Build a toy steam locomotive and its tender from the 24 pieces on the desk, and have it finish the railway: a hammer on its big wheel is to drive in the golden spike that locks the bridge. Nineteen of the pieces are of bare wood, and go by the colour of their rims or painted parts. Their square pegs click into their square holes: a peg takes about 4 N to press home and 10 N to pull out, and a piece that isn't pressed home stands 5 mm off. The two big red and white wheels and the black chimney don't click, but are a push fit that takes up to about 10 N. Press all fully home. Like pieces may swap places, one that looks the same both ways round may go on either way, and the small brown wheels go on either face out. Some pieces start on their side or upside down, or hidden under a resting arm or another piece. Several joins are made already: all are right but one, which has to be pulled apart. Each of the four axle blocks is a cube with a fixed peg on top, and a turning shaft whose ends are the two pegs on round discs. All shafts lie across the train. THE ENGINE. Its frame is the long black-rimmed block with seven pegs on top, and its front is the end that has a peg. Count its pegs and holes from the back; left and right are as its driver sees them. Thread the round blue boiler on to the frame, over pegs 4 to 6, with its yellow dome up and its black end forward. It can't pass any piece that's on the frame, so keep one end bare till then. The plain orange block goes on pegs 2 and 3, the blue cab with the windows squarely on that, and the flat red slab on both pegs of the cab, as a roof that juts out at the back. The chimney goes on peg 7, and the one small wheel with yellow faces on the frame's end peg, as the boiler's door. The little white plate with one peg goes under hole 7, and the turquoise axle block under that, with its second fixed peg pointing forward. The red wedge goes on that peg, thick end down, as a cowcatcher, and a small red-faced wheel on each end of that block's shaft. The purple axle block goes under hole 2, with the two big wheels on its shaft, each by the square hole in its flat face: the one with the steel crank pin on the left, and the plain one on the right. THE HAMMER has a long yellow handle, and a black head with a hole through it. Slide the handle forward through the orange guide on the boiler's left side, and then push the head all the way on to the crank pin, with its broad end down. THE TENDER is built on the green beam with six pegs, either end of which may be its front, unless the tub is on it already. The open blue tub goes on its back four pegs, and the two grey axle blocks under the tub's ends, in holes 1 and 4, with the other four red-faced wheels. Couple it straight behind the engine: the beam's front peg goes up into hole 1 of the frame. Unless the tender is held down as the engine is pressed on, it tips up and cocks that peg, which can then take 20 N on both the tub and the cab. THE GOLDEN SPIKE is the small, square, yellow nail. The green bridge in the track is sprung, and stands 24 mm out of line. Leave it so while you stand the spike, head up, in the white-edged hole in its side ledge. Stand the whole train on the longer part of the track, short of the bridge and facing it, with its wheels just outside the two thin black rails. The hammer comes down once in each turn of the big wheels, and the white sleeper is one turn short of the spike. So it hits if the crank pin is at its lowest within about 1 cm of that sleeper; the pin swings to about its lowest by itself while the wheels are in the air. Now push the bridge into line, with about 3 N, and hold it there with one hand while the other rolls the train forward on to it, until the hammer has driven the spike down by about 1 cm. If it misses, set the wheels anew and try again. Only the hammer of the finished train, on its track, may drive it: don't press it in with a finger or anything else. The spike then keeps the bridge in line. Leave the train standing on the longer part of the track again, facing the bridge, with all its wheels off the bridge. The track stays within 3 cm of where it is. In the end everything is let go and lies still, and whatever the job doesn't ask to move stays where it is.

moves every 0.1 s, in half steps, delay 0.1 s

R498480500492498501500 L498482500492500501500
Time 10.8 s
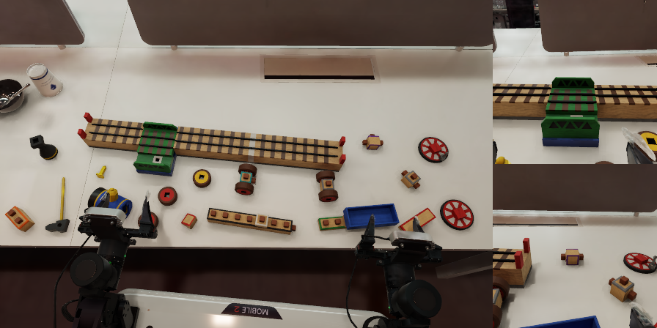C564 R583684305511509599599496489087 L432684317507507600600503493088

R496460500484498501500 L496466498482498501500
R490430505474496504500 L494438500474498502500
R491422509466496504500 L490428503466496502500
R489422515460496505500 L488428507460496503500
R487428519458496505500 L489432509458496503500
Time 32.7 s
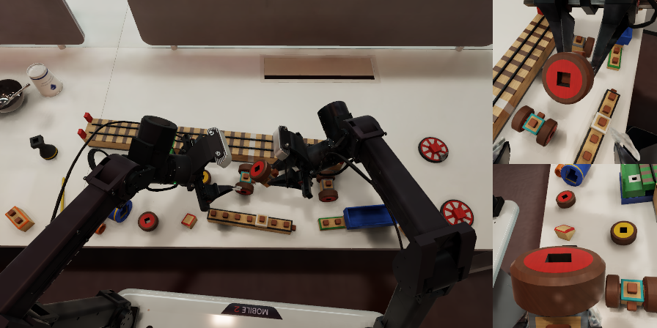C564 R513676325417554485504531595031 L489665322573564523535494406070

R508504501461526489490 L450546496471464514500
R510504499461528489490 L452546497473464514500
R510504499463528489490 L454546497475464512500
R510506499463528489490 L454548497475462512500
R510504501463526489490 L454548495475462512500
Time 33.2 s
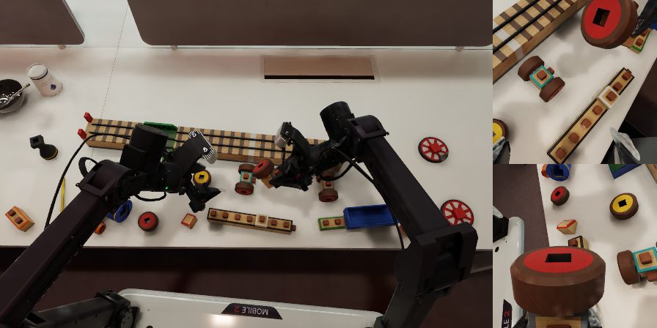C564 R514677325418556486525556579031 L479674321561575528559481422070

R510504501463526489490 L454548495475462514500
R512502499463528489490 L453548493477462514500
R510506499463528489490 L451550492477460514500
R510506499463528489490 L451548492479460514500
R510504499463528489490 L451546492479458514500
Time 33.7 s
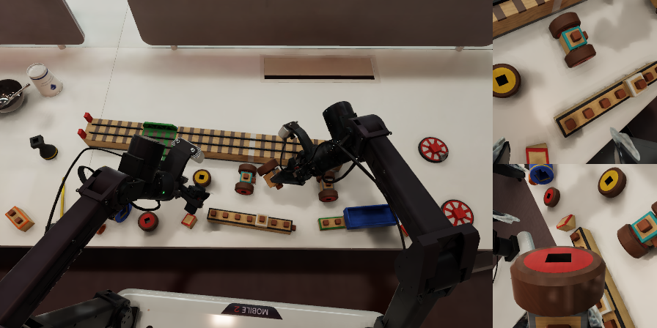C564 R516677325420558486542571556031 L471683321547583530579476443070

R512504499463528489490 L451546490481458513500
R512504499463528489490 L449546488481458513500
R512502499463528491490 L447544486483458513500
R510502499465528490490 L447544486483458515500
R510502499465528489490 L447542484485458515500
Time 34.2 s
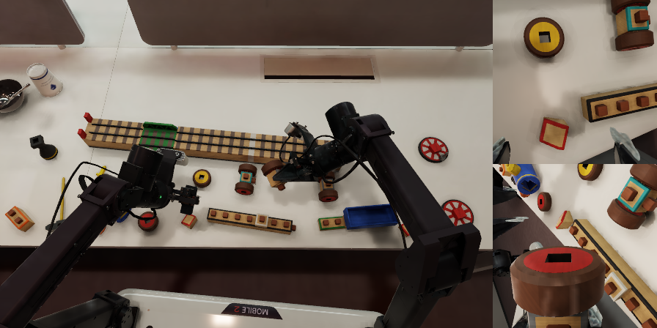C564 R518678325421560486556580524031 L461692319531590531594477473070

R510504499465528489490 L445542482485458515500
R512502497463528489490 L444540480487458515500
R512502499465528489490 L444538478487456517500
R512502499465528489490 L444536476489456517500
R510502499465530489490 L440534474489456517500
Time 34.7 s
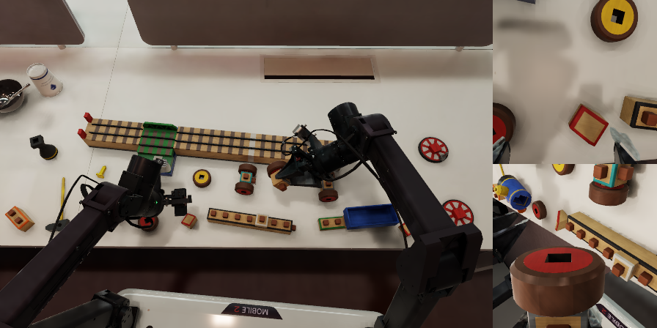C564 R520679325422561485563577489031 L451700316513595529599484506070

R510502499465530490490 L440532472489456517500
R508502499479520491490 L458522479493472513500
R508502499479518491490 L460518479495476512500
R508502499479518491490 L460516479495476514500
R508502499479518493490 L458518477493474515500
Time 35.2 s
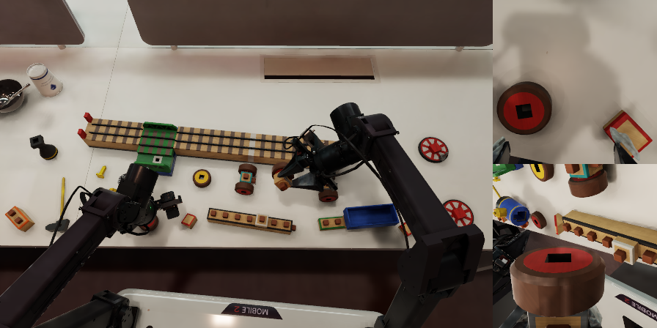C564 R521679325423563486562567460031 L442705312498596526594493533070

R510502499479518491490 L462516479495478512500
R510502499477520492490 L468512480495482512500
R508502497479518491490 L471510482495486512500
R506500500485512493490 L477508486497490510500
R508502497481516493490 L483508487497494508500
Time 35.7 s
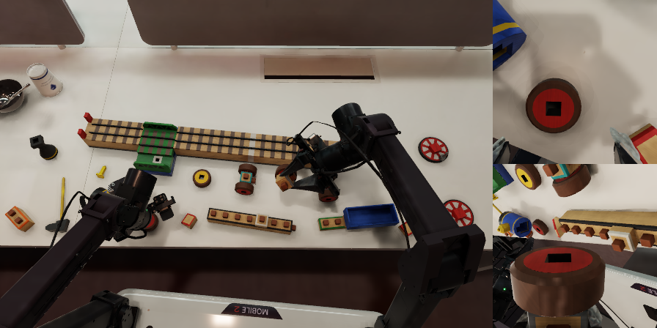C564 R522679325424563486559558443031 L438706309491597524590497544070

R510502499473524490490 L485506489496496506500
R512504499467530488490 L487504491496498506500
R512504497467530488490 L487504491496500506500
R512502497467530488490 L487504491496500506500
R512504497467528488490 L489504493496500506500
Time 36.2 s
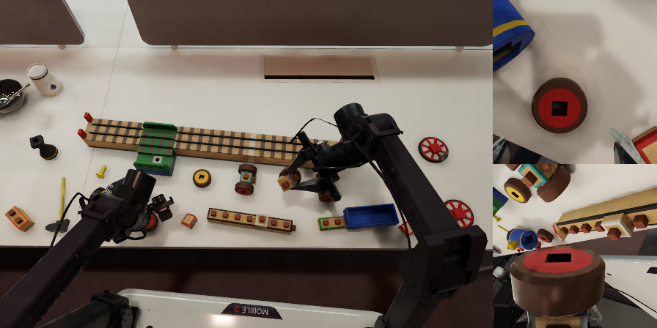C564 R524680325425565486548539422031 L437707309490597524589498546070

R512504497473524490490 L494502496
R510502497477520492490
R508502497488512495490
R506502498494506496490
R504502500
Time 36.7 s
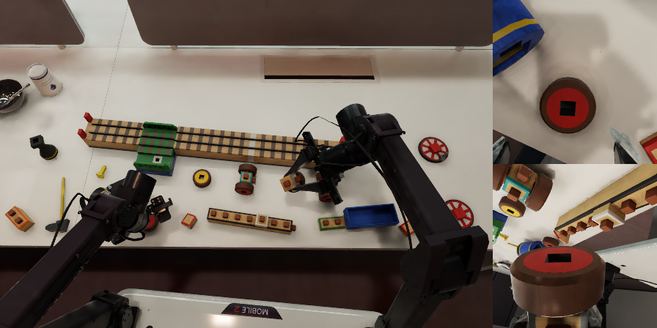C564 R525680324426565486540526412031 L436707308488597523589500546070

hold
hold
hold
hold
hold
hold
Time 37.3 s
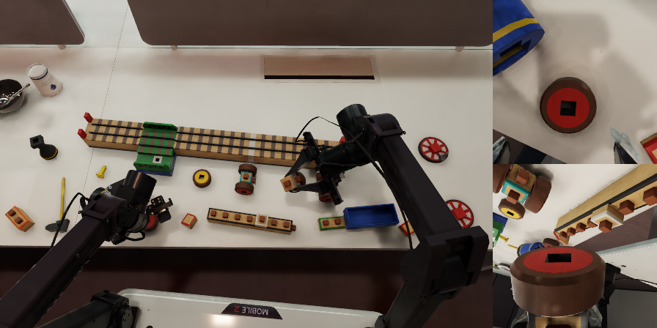C564 R525680324426566486539525411031 L436707308488597522589501546070

hold
L498520506
L497538510502498500500
L497534510
L499528512
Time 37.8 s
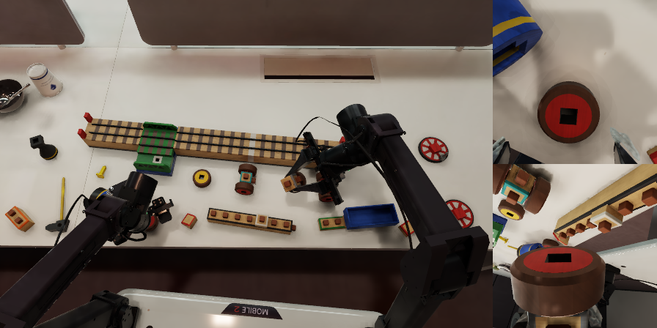C564 R525680324426566486539525411031 L435712309487597522589501547070

L497526512
L497528510
L499516508
L500514506
L500514504
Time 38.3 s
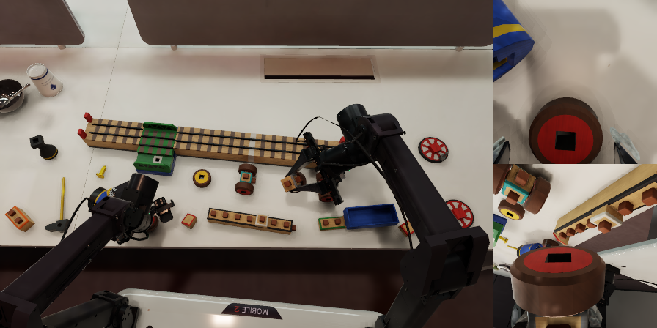C564 R525680324426566486539525411031 L435716311487596523588501547070

L498518504
L498518506
L500518506
L502512504
L502506502
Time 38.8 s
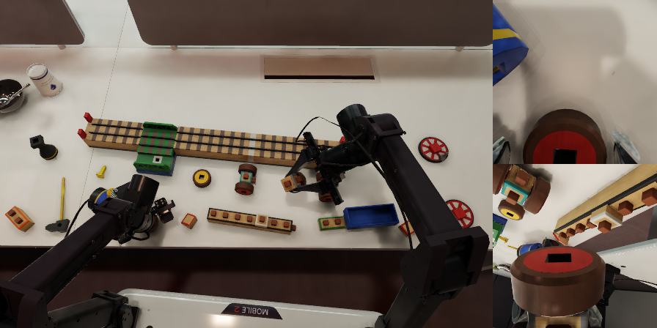C564 R525680324426566486539525411031 L434720311487596523588501547070

hold
hold
L502504498
hold
L500502500500500498460
